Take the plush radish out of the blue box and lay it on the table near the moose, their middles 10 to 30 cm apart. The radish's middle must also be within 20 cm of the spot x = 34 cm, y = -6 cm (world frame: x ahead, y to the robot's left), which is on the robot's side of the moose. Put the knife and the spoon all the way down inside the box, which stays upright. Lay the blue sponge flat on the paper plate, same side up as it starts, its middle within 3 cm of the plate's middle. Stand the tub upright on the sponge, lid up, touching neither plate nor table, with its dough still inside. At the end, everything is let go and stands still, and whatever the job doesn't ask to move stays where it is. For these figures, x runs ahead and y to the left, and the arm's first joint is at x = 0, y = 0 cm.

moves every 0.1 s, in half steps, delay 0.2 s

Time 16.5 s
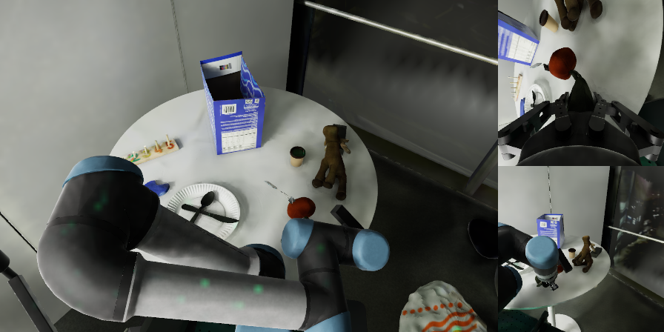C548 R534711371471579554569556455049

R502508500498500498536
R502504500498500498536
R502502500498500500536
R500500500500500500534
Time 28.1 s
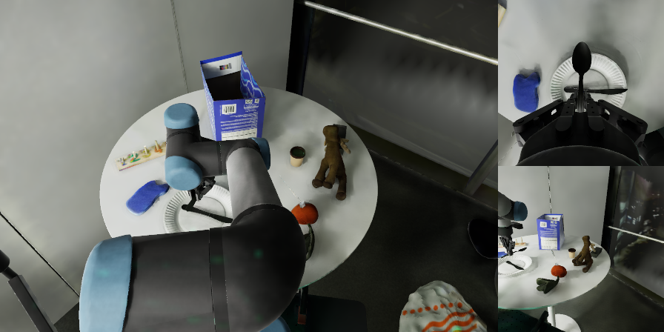C548 R461698405500600500594500466013

R578306616500460500490
R587292610500458500490
R590292596500458500490
R583314577500462500490
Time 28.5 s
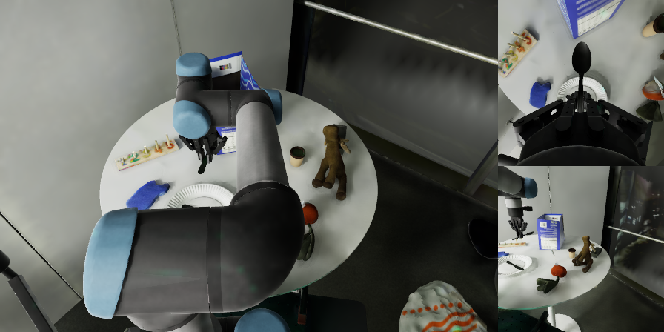C548 R470676420500600500598500482013

R565354553502472500490
R545402533502480500490
R527442517502490500490
R515468509
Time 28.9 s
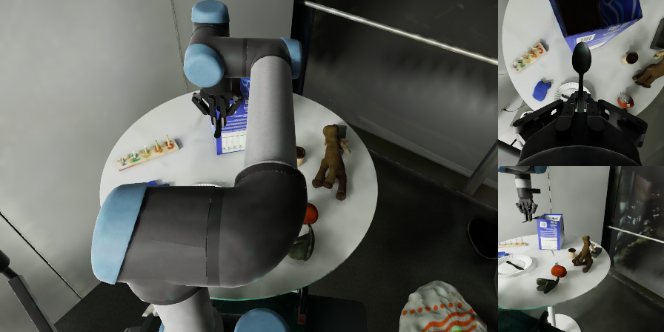C548 R479655429500600500600500496013

R507484505
R504490503
R502494502
R500494502
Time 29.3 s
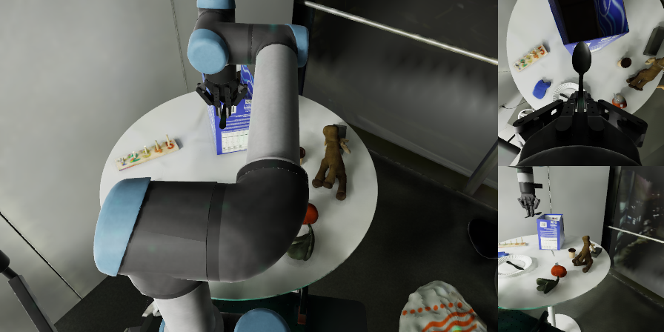C548 R481652430500600500600500498013

hold
hold
hold
hold
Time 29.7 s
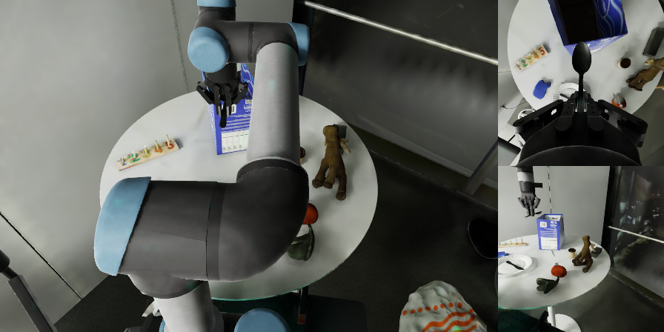C548 R481651430500600500600500499013

R500500512500498500490
R502496545498492500490
R507492595498484500490
R509494646498476500490
R513500692500468500490
R514514722500462500490
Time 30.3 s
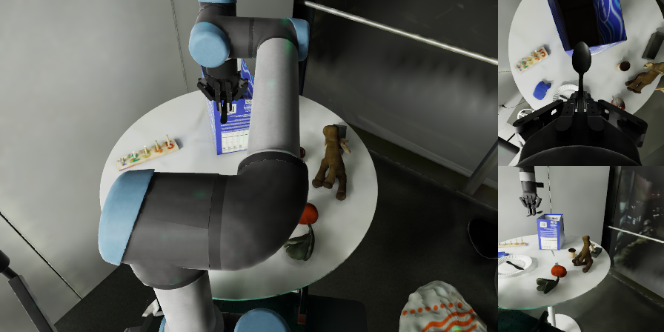C548 R481650437500600500600500502013

R516530733500460500490
R514544722500462500490
R513550694500466500490
R509546646500474500490
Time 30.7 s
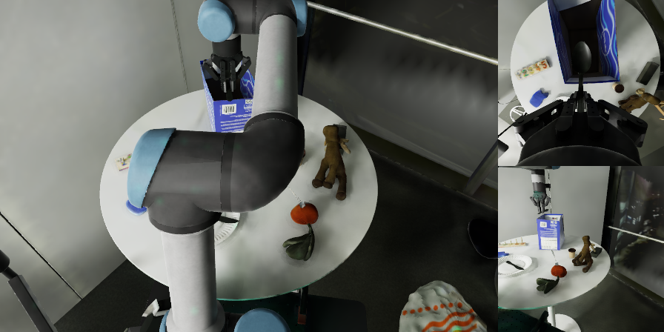C548 R483652464500600500598500517013

R506534597500482500490
R502522555500488500490
R501514529500494500490
R499508514
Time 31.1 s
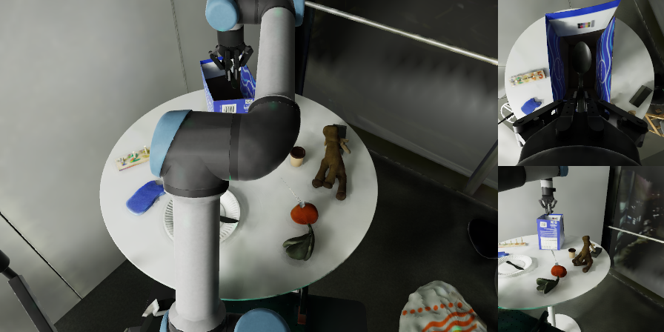C548 R484657480500600500596500527013

R499504506
R500504502
hold
hold
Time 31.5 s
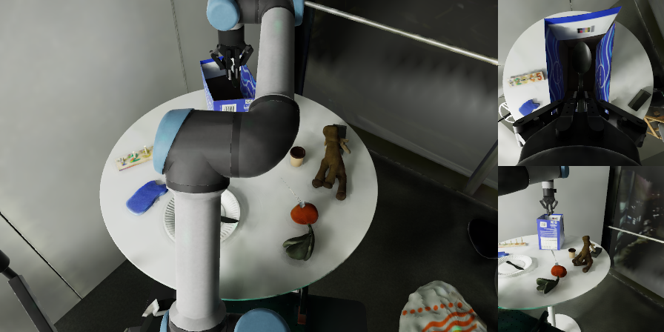C548 R484657482500600500596500529013

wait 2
R497510495
R494520491498500500490
R494530491
R495534493
R497536495
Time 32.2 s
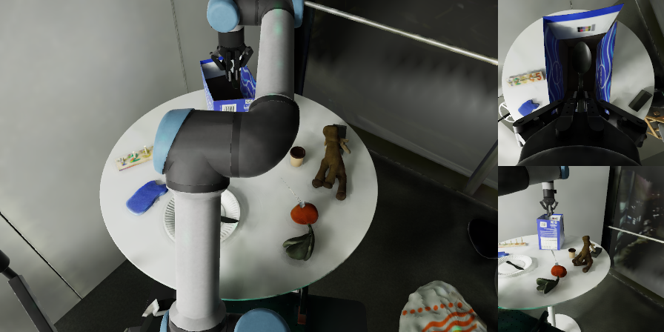C548 R484660482500600499596500529013

R499536496
R499538496
R499538496
R499538496
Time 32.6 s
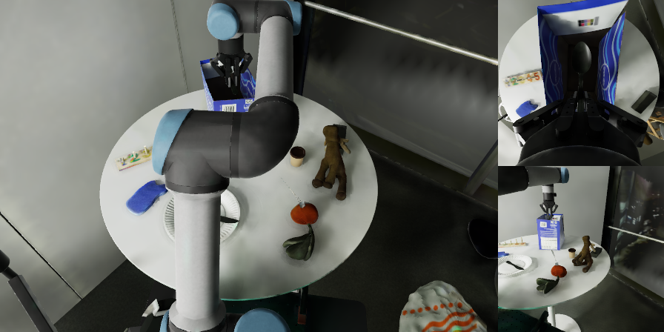C548 R484665481500600499596501529013

R498538498
R498536498
R496536497500500502490
R494536497499500504490
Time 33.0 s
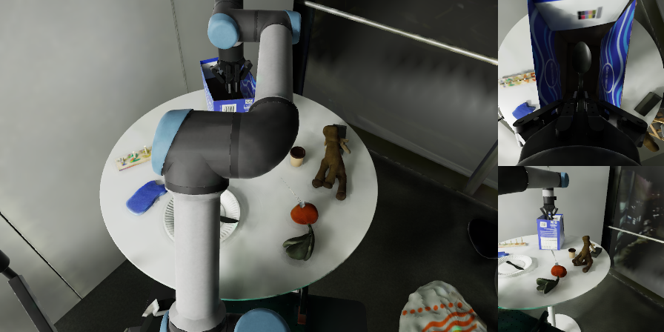C548 R484671481500600499596501529013

R495538495499500506490
R495538495499500508490
R495540495499500508490
R496540497498500510490
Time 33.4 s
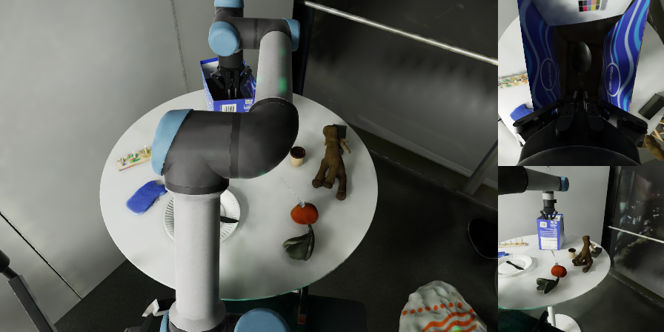C548 R483676481498600498596502529013

R496542497498500510490
R496542497498500510490
R496544497499502508490
R496546497499502508490
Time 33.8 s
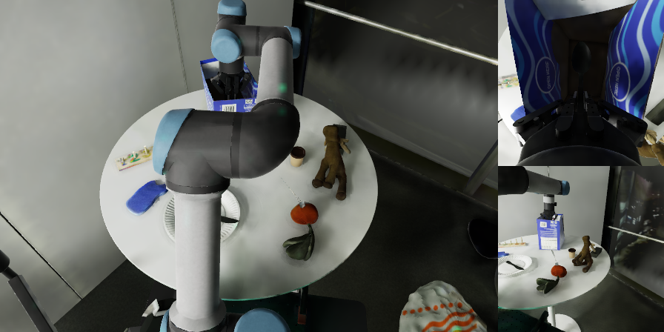C548 R482681481494600497595506529013

R496548497499502508490
R496548497497500507490
R496548497496500509490
R496548497496500509490
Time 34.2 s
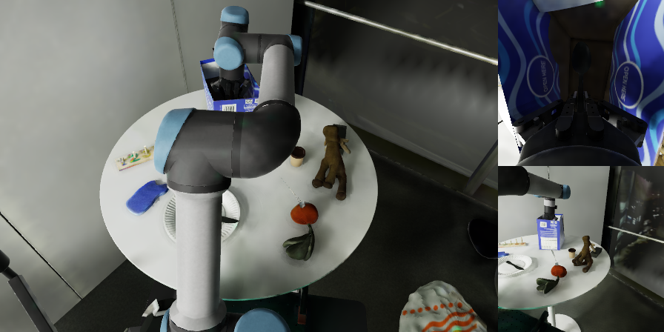C548 R481686480491600497595510529013

R496548497496500509490
R498548500499500508490
R500548500
R502548500
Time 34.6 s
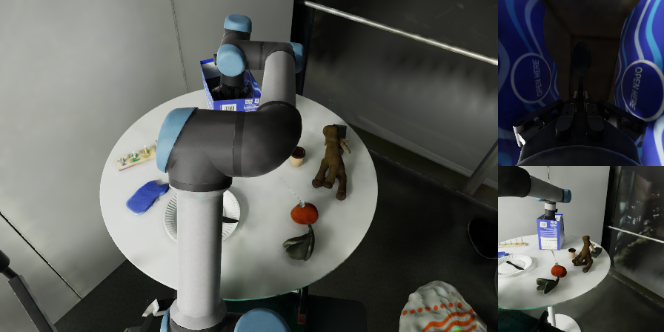C548 R481692480487599495595514529013

R502548500
R502550498
R502550498
R502550498
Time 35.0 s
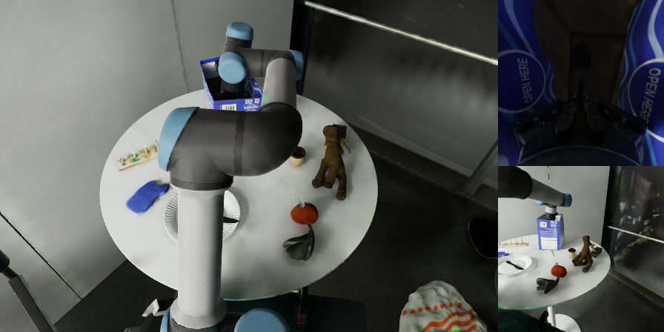C548 R480697480486599495594515529013

R504548499
R504548501
R504548501
R504548501
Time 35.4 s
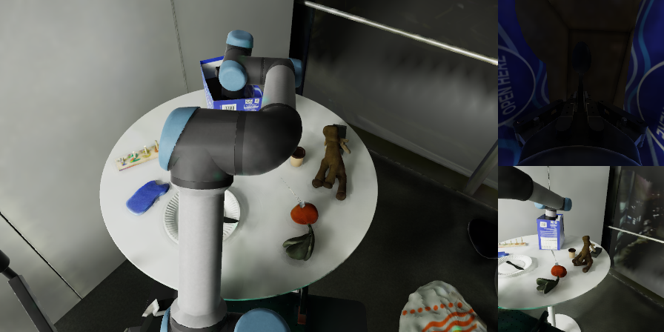C548 R480703480486599495594515529013

R502548500
R502546498
R502544498
R502538498
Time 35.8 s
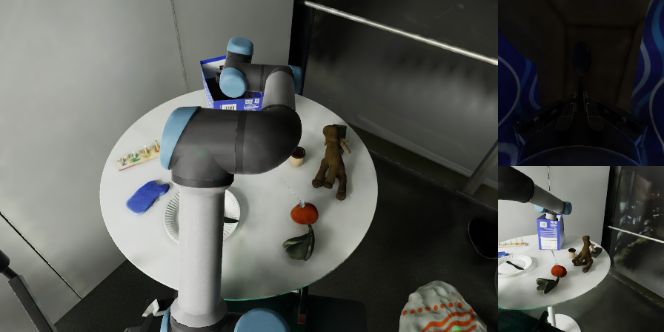C548 R480709480486599495594515529013

R502534498
R502526500
R502522500
R502514500498502500514
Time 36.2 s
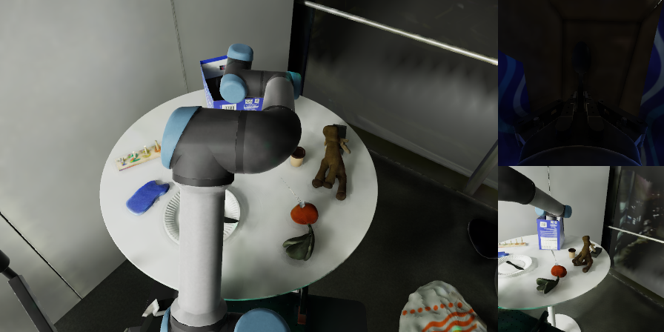C548 R480713480486599495594515529013

R502510500498502500509
R502506500498502500509
R502502500500500500509
R502500500500500500506
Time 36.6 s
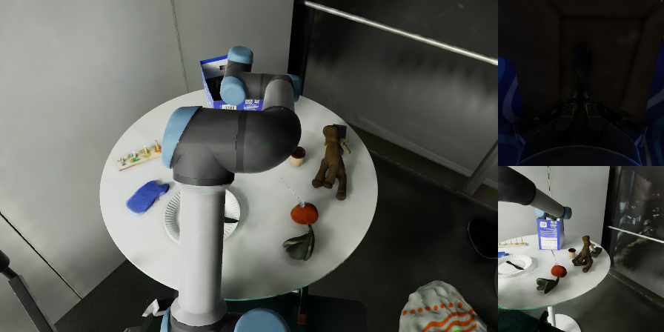C548 R480715480486599495595515529015

hold
R502488500
R502478500
R502468500
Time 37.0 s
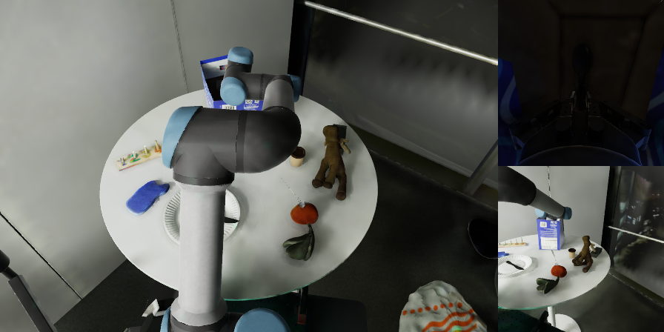C548 R480715480486599495595515529021

R502458500
R502452502
R502446502
R502444502
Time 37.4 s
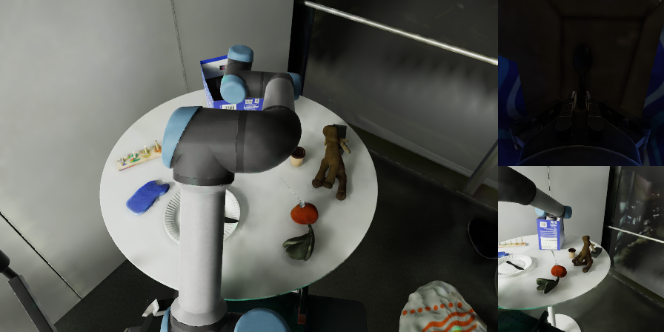C548 R481712480486599494595516528021

R502444502
R502444500
R502442500
R502442500
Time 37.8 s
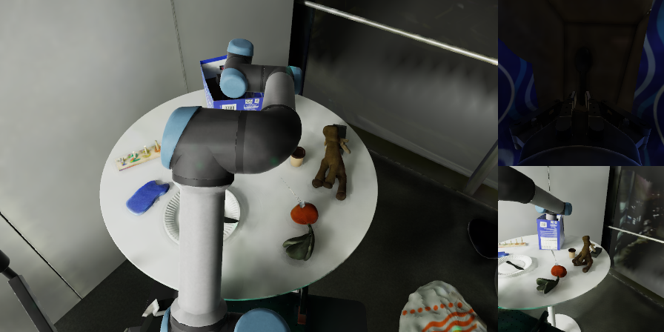C548 R481707480486599494595516528021

R502442500
R502442500
R500442500
R502442502
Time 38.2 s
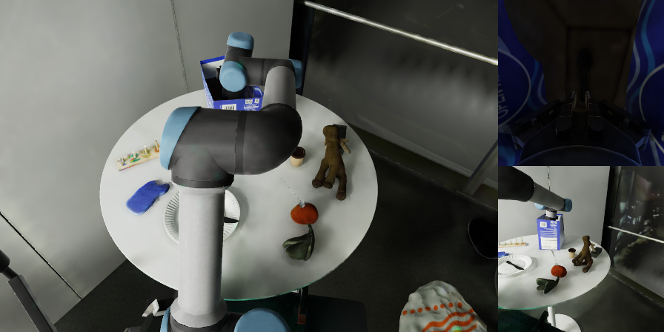C548 R481702480486599494595516528021

R502442502
R504442503503500496500
R504442501503500494500
R506442501503500493500
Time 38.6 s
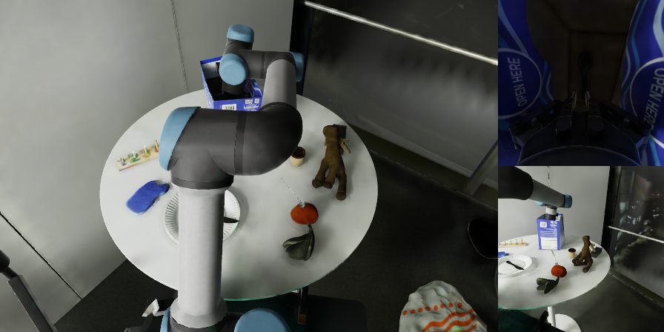C548 R481697480486599494595516528021

R504442501504500491500
R504444501506500491500
R504444501506500491500
R504444501506500491500
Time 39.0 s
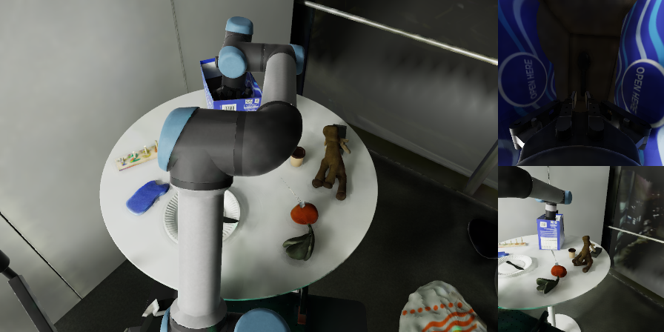C548 R482691480489599495595512528021

R504442501503500493500
R502452500503500494500
R500464500
R498474500
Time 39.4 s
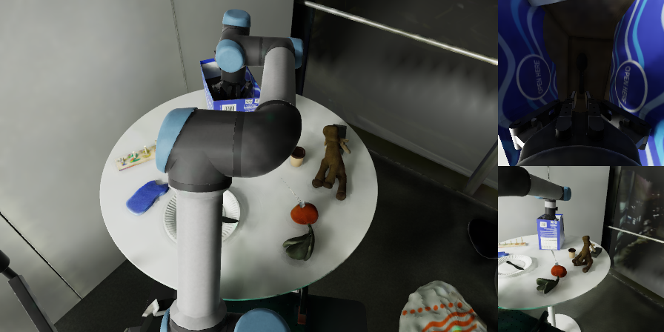C548 R483686481492600496595509528021

R496480499
R496484499
R496486499
R496488499
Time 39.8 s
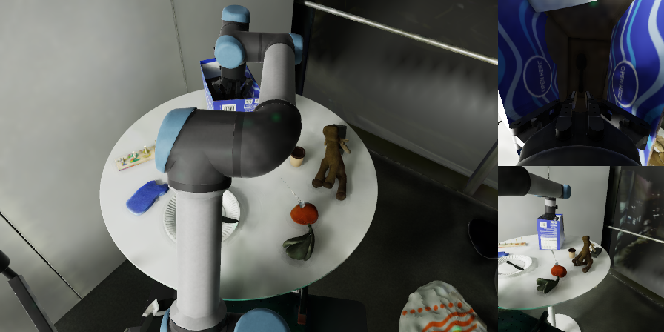C548 R483684481493600496596508528021

R498490500
R498494500
hold
hold
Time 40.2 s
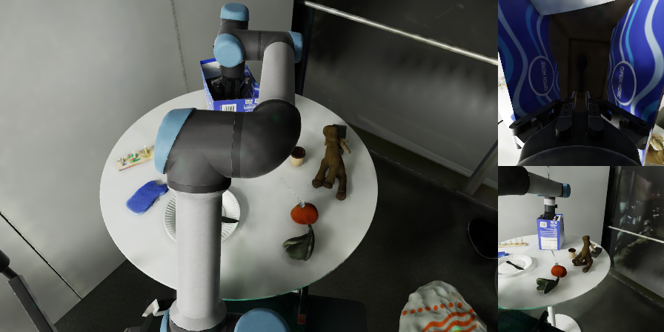C548 R482683481493600497596508529021

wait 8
R499478494500496500500
R495418475500484498500
R490338443502470498500
R484268410503458496500
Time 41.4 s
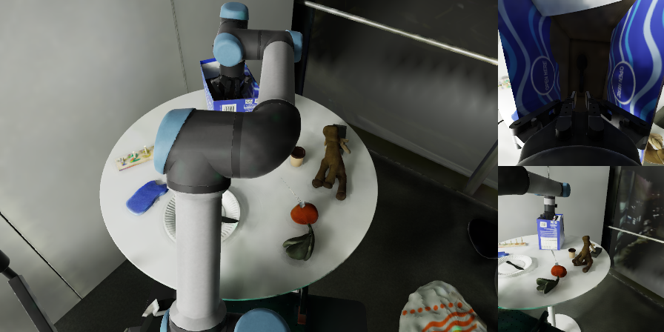C548 R482681480493600497595508529021

R484296420504464499500
R483290405504462499500
R485326414502468498500
R488374435502476498500
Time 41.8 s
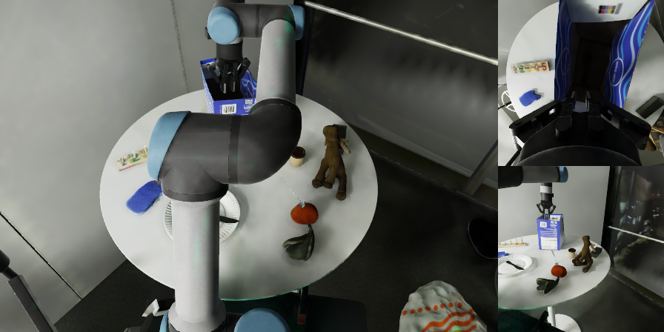C548 R481658472494600497590507543021

R492416454502484498500
R495452473502490498500
R497474485
R498484491
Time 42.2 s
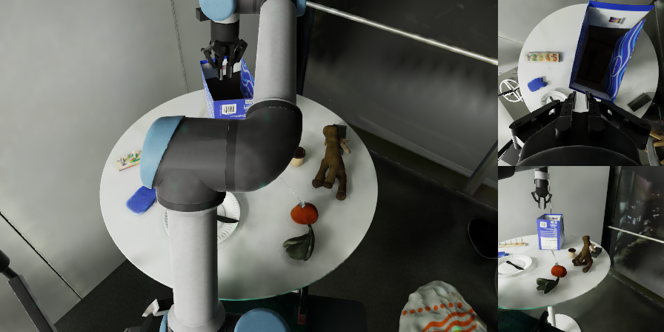C548 R480644464495600497586506551021

R499490496
R498492498
R500494500
R500498500
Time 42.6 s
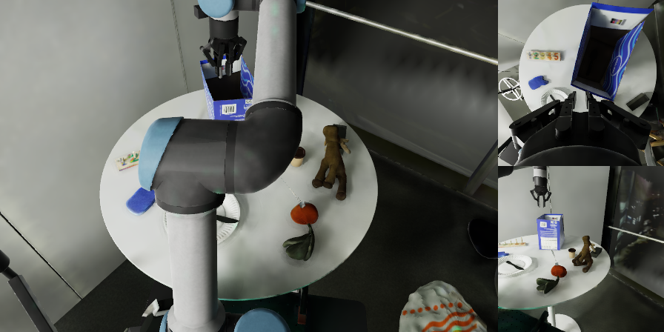C548 R479643463495600497585505553021

hold
hold
hold
R498504500
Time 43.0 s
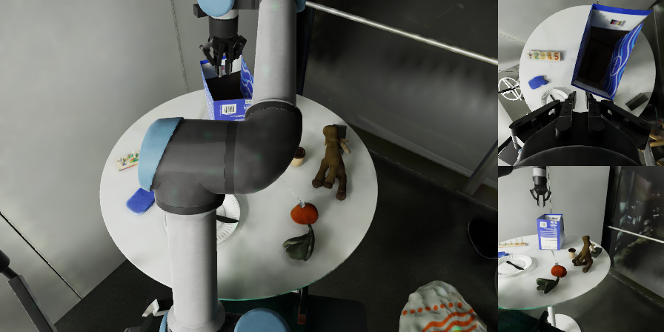C548 R479642463495600498585505553021

R497512493500498500500
R493524484500494500500
R487540471500488500500
R482556456500482500500
R478574441500476498500
R473590424502472498500
R471606405502468498500
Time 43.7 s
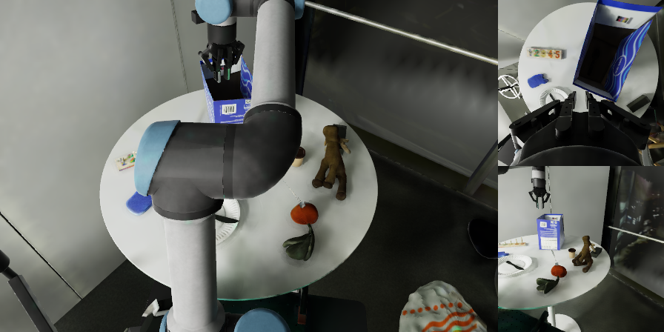C548 R478647460496600498582505557021

R470620389502466498500
R469634372502462498500
R470646356503460496500
R470654342503460496500
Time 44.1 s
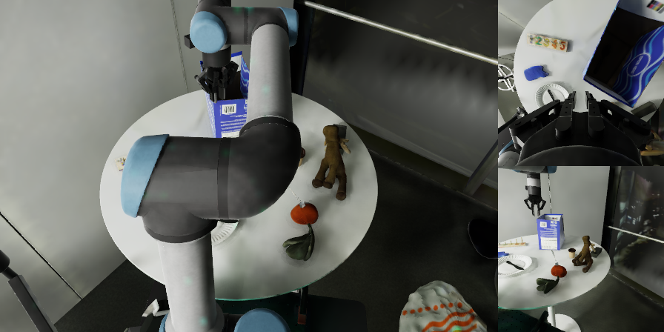C548 R474659448497600498574504568021

R472658332503460496500
R474660324503460496500
R478658321500462498500
R482654322500464498500
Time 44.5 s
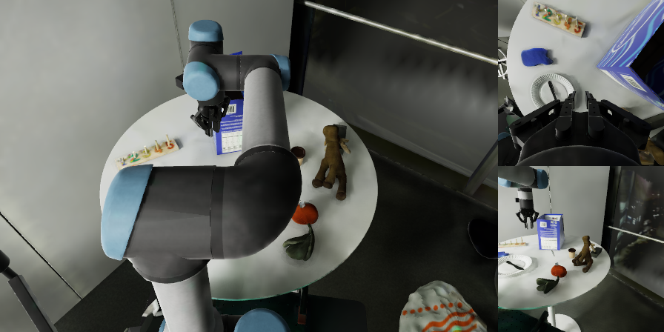C548 R471677430498600499561502579021

R485644328500466498500
R489630341500470498500
R491614360500474498500
R493592385500478498500
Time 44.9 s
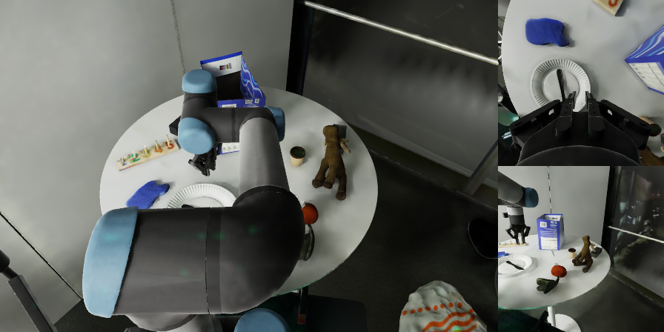C548 R468695409499600500549501587021

R495568416500484498500
R498546445500490498500
R500528467500494500500
R499516482
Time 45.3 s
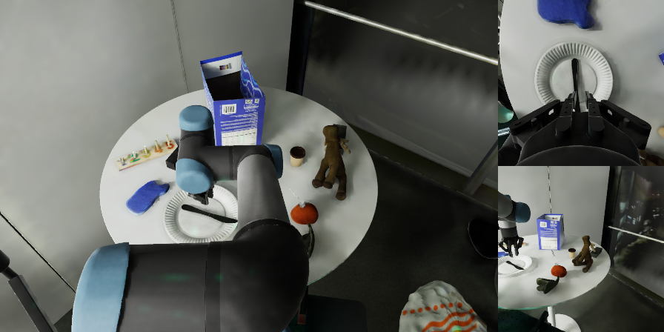C548 R468705396500600500542500591021

R500508490
R499506494
R501504496
hold
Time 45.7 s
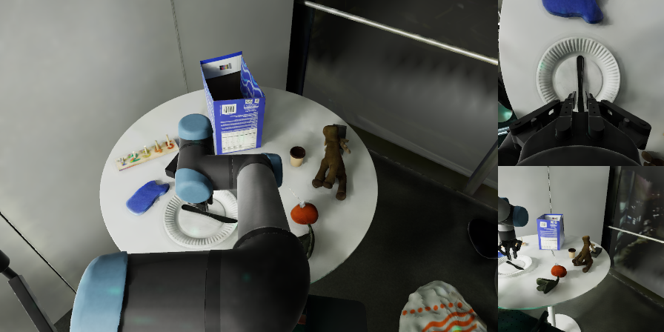C548 R468707394500600500540500591021

hold
hold
hold
hold
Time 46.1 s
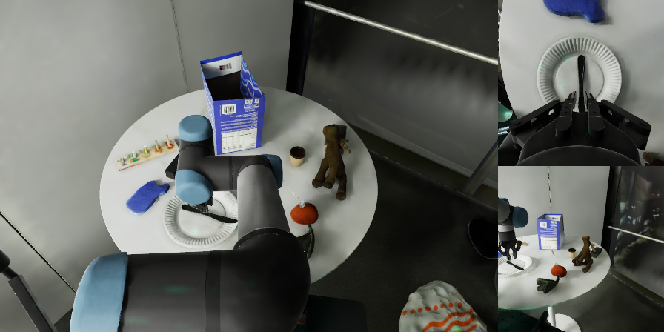C548 R468707394500600500540500592021

hold
R500508502500500500508
R502518502500500500508
R502526500500500500508
R502534500500500500508
R502538498
R502540498
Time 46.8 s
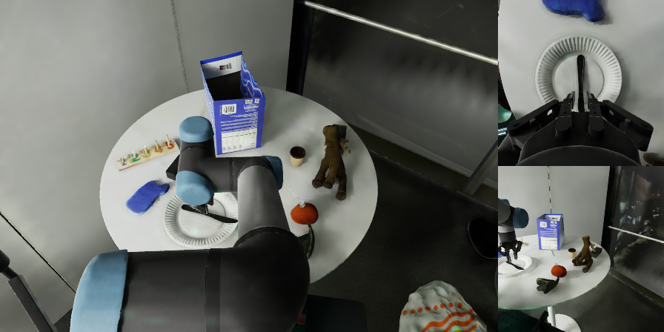C548 R468709394500600500540500591029

R502532498
R502532498
R502530500
R502526500
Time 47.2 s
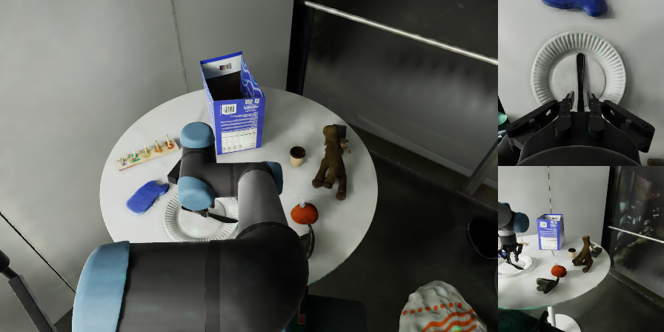C548 R468713394500600500540500591029

R502526500
R502526498
R500522498
R500520498
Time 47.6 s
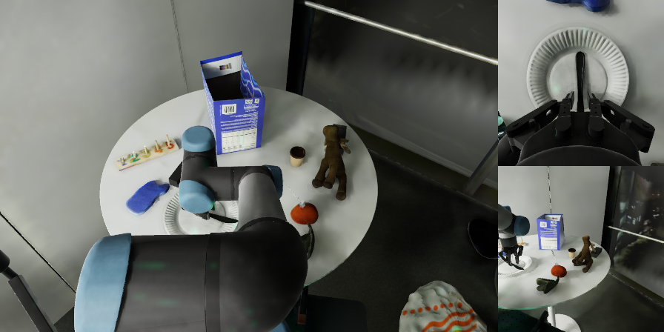C548 R468716394500600500540500591029

R500514498
R500510500
R500508500498500498471
R500506500498500498471
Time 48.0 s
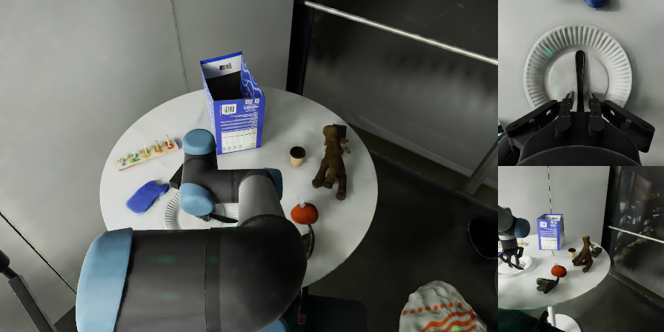C548 R469717394500600500540500591029

R500504500498500498471
hold
R500500500500500500480
R500500500500500500487
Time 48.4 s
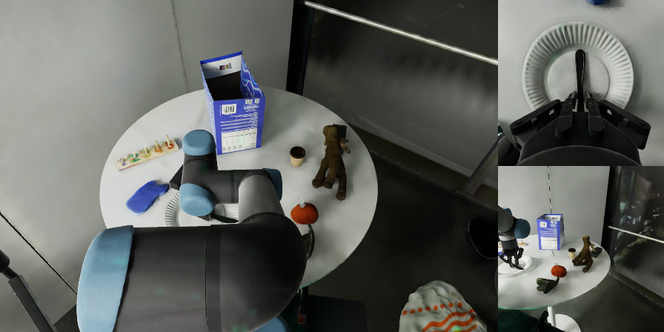C548 R469718394500600500540500591013

R500488500500500500487
R498476500500500500487
R498464500
R500456500
R500462502
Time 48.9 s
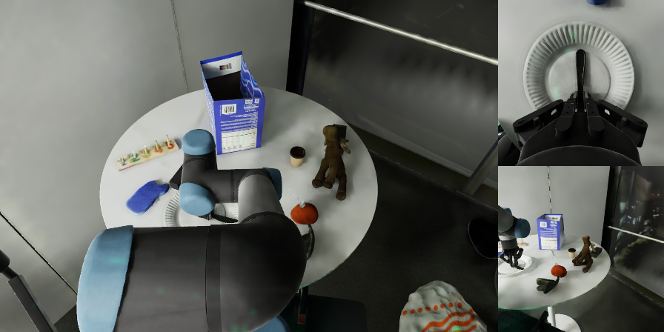C548 R469717394501600499540500591013

R500470502
R500480502
R500486502
R500490502
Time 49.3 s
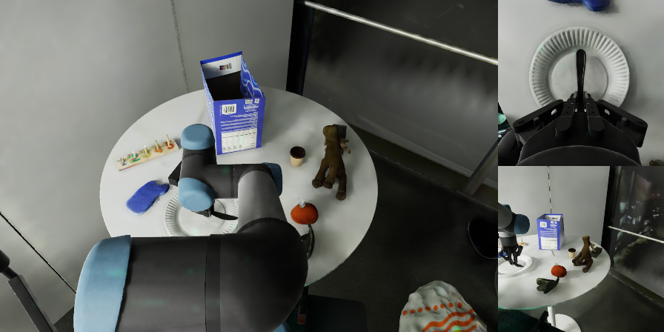C548 R469714394501600499540501591013

R500492502
R500494502
R500496500
hold
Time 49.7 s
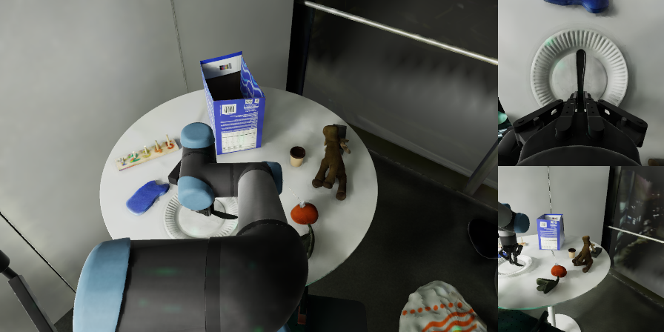C548 R469713394501600499540500591013

hold
hold
hold
hold
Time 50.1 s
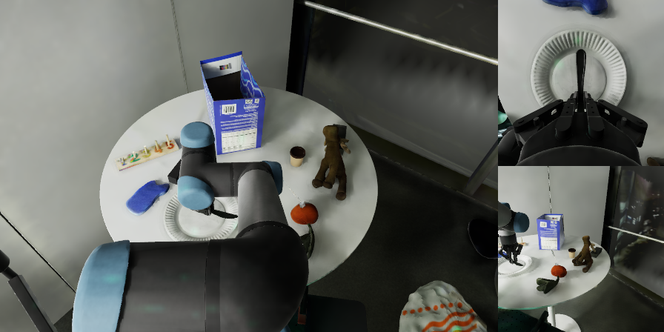C548 R469712394501600500540500591013

R501494506500502500490
R503472527500508500490
R508438554500516500490
R513398586500526500490
R520360610500534500490
R526326625500542500490
R531302628500546500490
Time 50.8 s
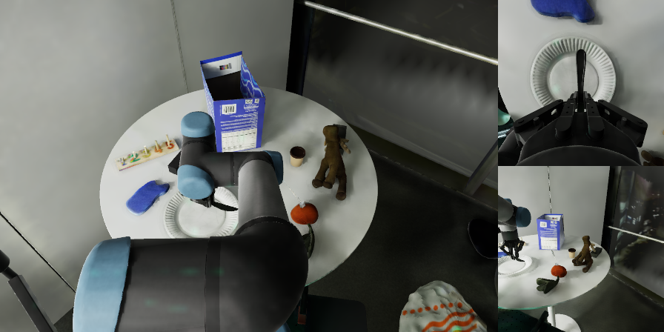C548 R469704401501600500547500588013

R536288623498548500490
R537288607498548500490
R537302588498544500490
R532330567500538500490
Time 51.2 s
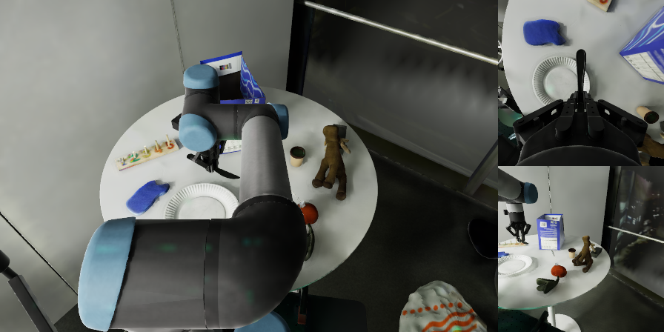C548 R473680416501600500562500578013

R526372548500528500490
R519418530500520500490
R513454517500512500490
R508478510500506502490
